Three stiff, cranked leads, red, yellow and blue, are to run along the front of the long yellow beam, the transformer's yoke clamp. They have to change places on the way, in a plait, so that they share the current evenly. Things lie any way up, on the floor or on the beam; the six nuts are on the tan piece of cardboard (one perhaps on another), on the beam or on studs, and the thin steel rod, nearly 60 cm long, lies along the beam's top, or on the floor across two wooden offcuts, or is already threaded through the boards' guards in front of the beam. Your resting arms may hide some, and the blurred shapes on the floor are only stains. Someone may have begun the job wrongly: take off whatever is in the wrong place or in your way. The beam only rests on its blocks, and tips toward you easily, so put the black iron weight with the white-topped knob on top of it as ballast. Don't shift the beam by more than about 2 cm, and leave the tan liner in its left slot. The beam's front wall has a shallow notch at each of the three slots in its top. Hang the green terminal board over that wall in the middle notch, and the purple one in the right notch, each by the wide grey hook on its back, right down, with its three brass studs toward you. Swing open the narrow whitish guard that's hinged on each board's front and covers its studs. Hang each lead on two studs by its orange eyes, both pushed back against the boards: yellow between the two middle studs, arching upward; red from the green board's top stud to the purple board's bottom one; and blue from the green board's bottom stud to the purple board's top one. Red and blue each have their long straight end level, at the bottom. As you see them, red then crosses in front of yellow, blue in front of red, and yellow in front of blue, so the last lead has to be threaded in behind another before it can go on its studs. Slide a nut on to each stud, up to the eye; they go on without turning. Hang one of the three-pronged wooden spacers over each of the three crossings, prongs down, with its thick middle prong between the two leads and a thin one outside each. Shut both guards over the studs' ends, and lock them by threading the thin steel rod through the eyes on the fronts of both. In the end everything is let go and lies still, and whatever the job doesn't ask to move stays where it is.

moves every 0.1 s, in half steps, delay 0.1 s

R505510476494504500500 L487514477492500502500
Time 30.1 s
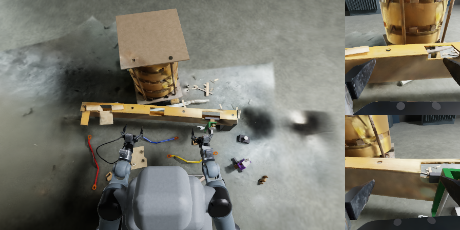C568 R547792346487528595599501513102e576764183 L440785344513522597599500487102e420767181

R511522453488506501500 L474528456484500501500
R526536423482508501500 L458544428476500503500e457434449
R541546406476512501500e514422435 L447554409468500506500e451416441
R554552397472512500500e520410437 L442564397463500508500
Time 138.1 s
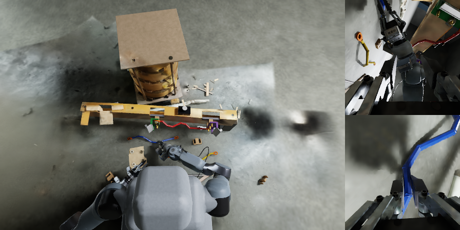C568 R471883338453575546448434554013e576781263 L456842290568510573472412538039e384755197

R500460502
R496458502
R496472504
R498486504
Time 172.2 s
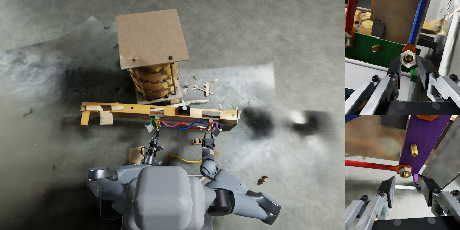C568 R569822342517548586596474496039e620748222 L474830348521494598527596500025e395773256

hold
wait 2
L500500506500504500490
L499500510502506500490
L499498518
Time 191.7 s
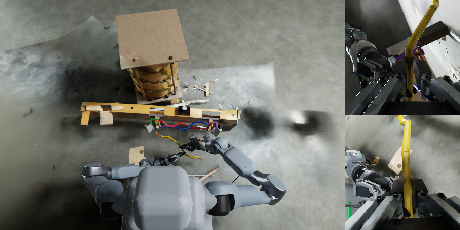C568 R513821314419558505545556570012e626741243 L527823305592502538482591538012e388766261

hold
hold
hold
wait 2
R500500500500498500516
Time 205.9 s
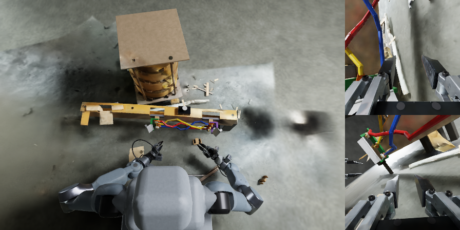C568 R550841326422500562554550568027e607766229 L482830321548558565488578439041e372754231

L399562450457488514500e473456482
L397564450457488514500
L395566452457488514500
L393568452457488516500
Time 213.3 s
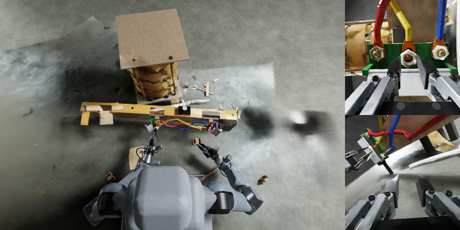C568 R550841326422500562554550568027e607766229 L473814346522500598501600500025e400776214

L507502520
L503502522e522512497
L501500514e525510489
L495502512
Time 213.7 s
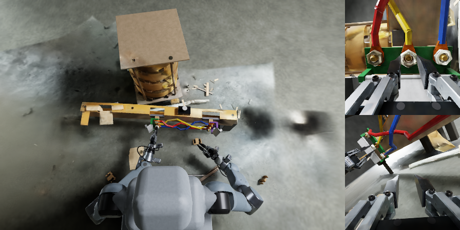C568 R550841326422500562554550568027e607766229 L474814350522499597500600500025e403777215

L499502512
L499500516
L501500518
L499500518e518508499
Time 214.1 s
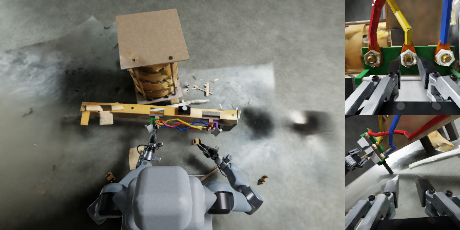C568 R550841326422500562554550568027e607766229 L474815352522500598500600500025e405778215

L499500512e518508493
L498502506
L498502506
L498502506
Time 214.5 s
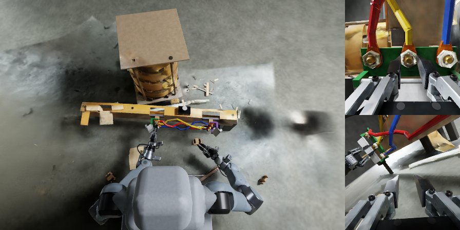C568 R550841326422500562554550568027e607766229 L474814353522499598500600501025e407779214

L498502506
L498502506
L498502506
L498502506
L498502506
L498502506
L498502506
L498502506
L498502506
L498502506
L500500504500498500516
L500500502500498500516
L500500502500500500512
hold
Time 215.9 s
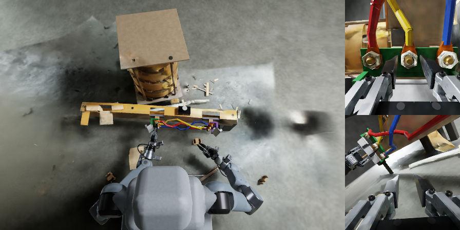C568 R550841326422500562554550568027e607766229 L474814353522499598501600501038e407779214

hold
hold
L494500492
L493500482
L492502465
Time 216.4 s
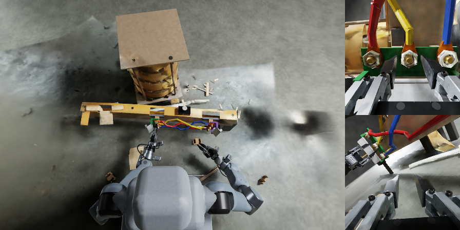C568 R550841326422500562554550568027e607766229 L474814352522499598501600501039e407779213

L489502455e498486458
L492502465e502488462
L495502480
L500498492
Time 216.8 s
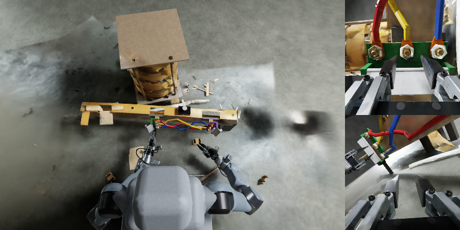C568 R550841326422500562554550568027e607766229 L472815346522500598500600500039e406777208

L500498496
L491506481488500495500
L484516467476502491500
L467528448465502484500
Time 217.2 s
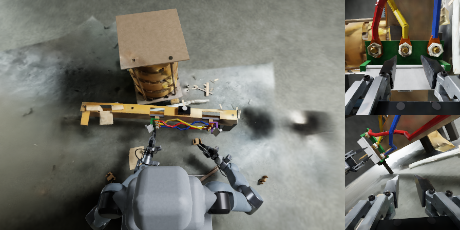C568 R550841326422500562554550568027e607766229 L471816343522505597503600494039e404774205

L453536437457502480500
L442544433453504477500
L434550434451504477500
L427558440451502479500
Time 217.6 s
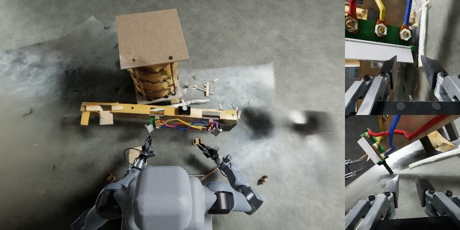C568 R550841326422500562554550568027e607766229 L461827331527533591518591462039e392763198

L427562446451502479500
L425568452451504479500
L422572458451504479500
L424582464449502479500
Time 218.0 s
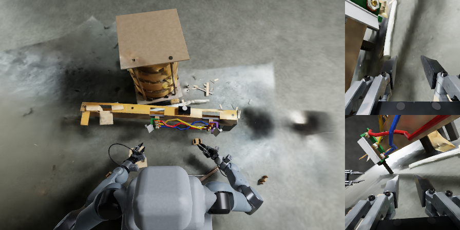C568 R550841326422500562554550568027e607766229 L447841319537558572531566431039e380751199

L428586468449502481500
L435584480451502481500
L443586487451502481500
L458578494457502484500
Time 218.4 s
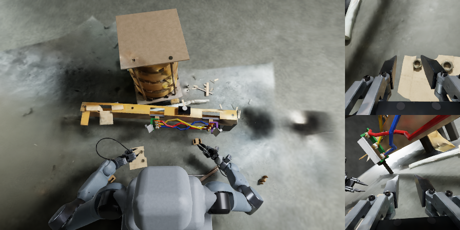C568 R550841326421500562554550568027e607766229 L435858312550574545537529412039e375750208

L472570500463500484500
L490554503473500486500
L492540506478500491500
L498520504488500495500
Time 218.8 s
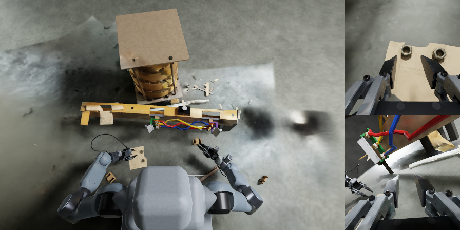C568 R550841326421500562554550568027e607766229 L431870311559577526538502407039e377758219

L498508504
L502502498
L504502498
L504502498
L504502498
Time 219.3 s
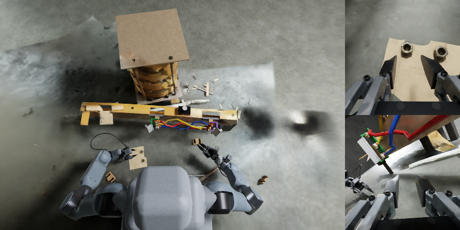C568 R550841326421500562554550568027e607766229 L430872312560577524538499407039e378760222

hold
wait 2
L510518507500504500500
L517534513502508502500
L523536515
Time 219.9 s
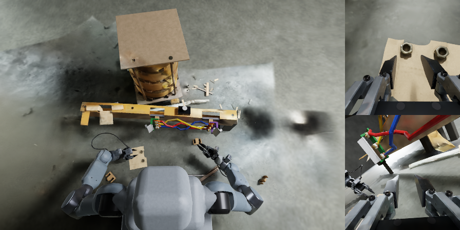C568 R550841326421500562554550568027e607766229 L432875312560577522536499407039e380762223

L523532513
L523532511
L523530511
L514518507
